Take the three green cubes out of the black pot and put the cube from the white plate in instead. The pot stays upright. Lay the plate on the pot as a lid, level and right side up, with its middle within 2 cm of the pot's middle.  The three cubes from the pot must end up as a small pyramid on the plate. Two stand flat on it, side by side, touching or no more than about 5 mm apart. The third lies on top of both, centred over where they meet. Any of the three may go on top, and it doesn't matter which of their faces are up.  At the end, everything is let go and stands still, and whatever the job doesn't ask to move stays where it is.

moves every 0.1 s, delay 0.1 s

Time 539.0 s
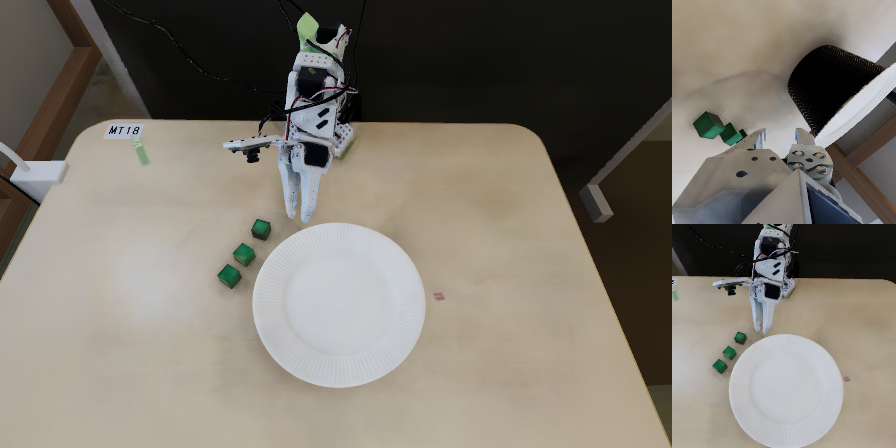C558 R493597312489562422438556554026

R489505504509494514506
R490506504509494514500
R490507504510493514500
R490506504510492513500
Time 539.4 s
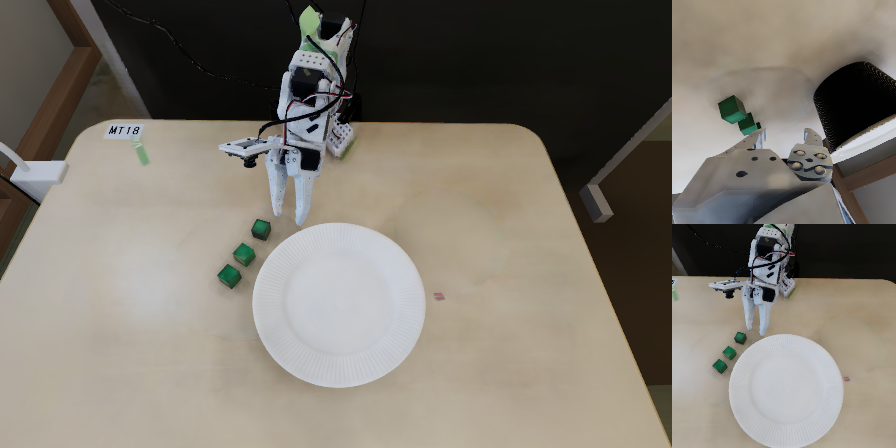C558 R488601314483570430423534553032

R490506504510492513500
R490505504509491512500
R490505505510492511500
R492505504509492510500
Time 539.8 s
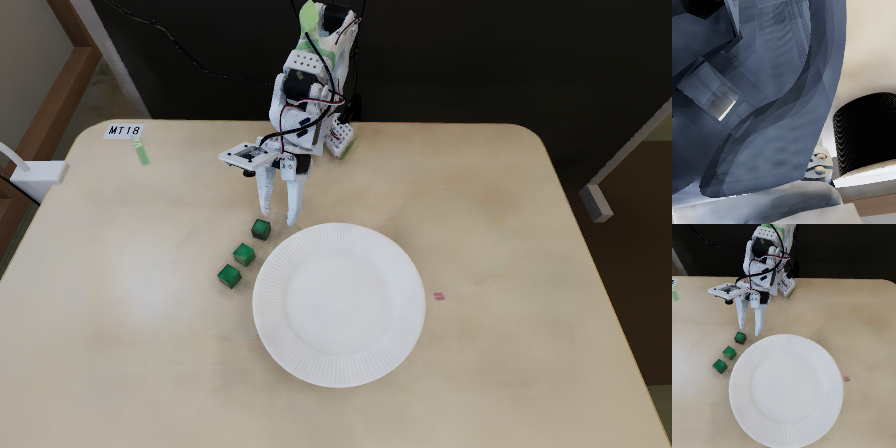C558 R484604316478576438412512546032

R495503502506494506500
R495502502505495505500
R495502502505495506500
R496502502504495505500
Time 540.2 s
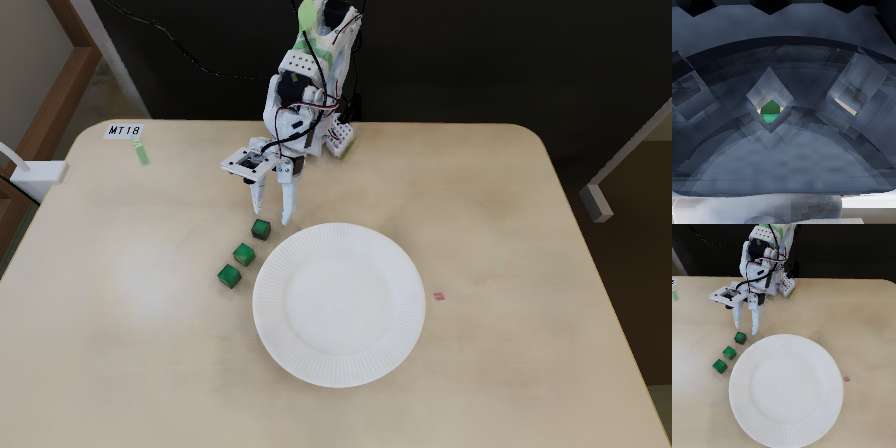C558 R482605318476579444408499538032

R497501501503497504500
R497500500502498503500
R497500501502498502500
R497500500502497502500
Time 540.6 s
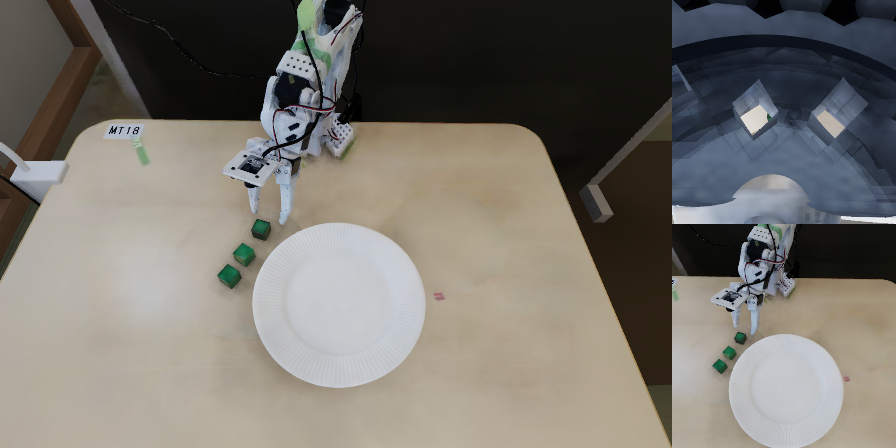C558 R481606318475580446406493534032

R498500500502497502500
R498500500502497502500
hold
hold
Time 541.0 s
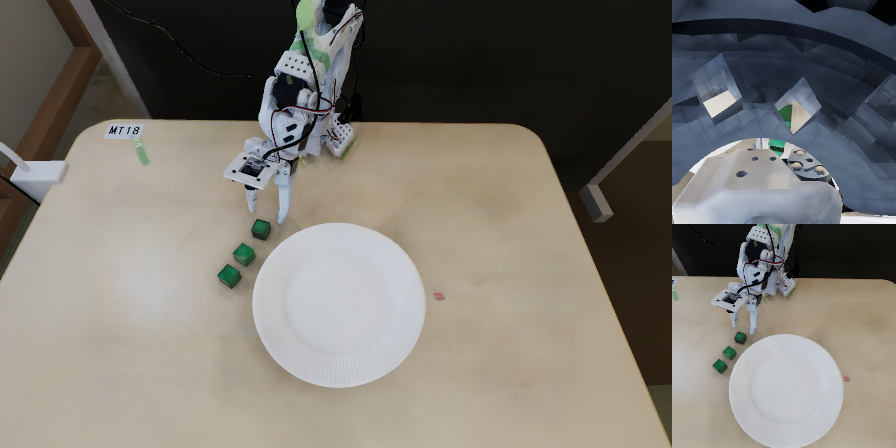C558 R480607319475581448405490530032

hold
hold
hold
hold
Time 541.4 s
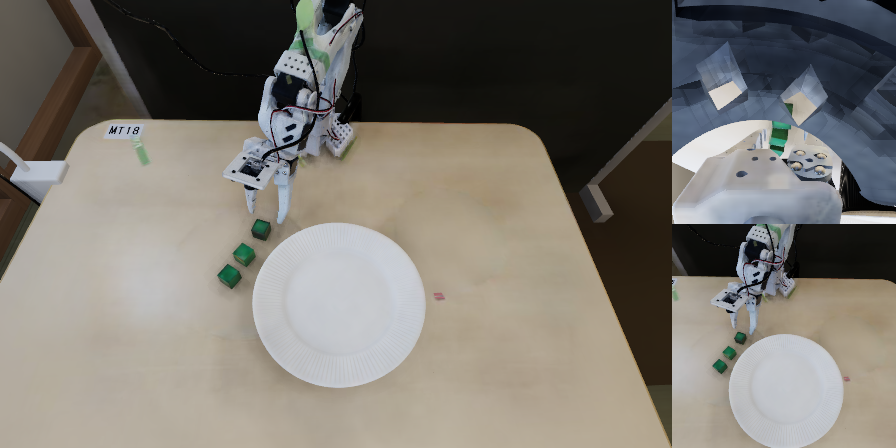C558 R480607319474581448405489530032

hold
R499509500501500500500
R498519500502501499500
R499521501503501498500
R500519502504501498500
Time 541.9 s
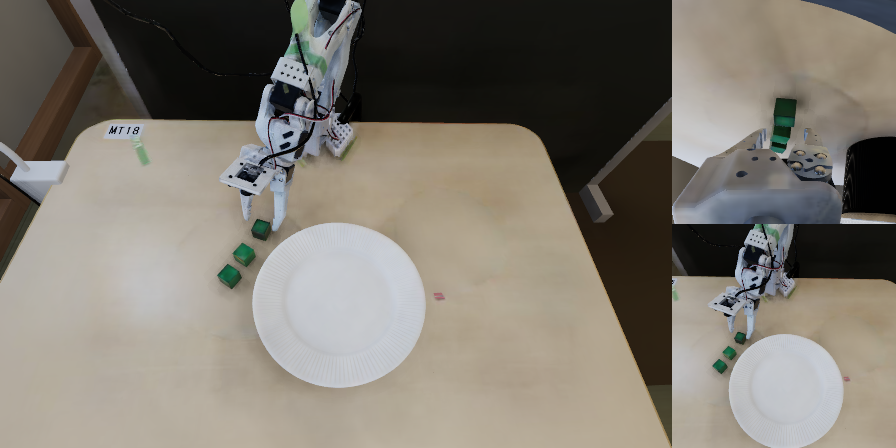C558 R479609316473579445406488531032

R501512501
R502508503
R501504502501500499467
R502503503501500499466
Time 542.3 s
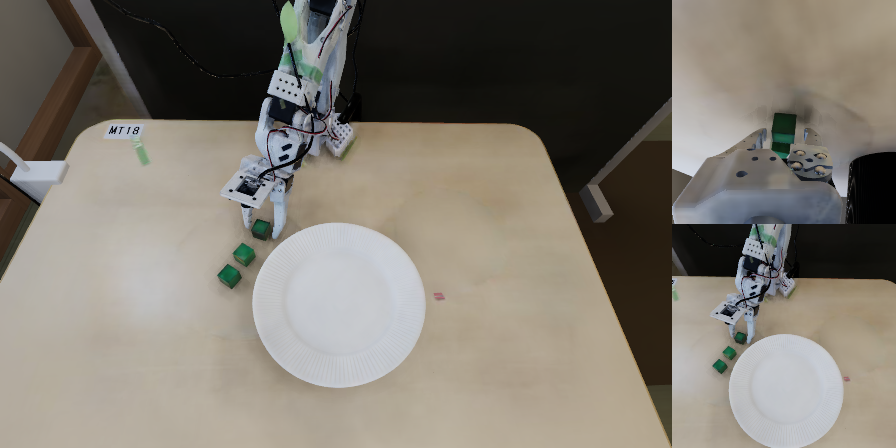C558 R478612316473580446405488531027

R502502503501500499478
R501502503501500499481
R502503503502500499481
R502502502501500499481
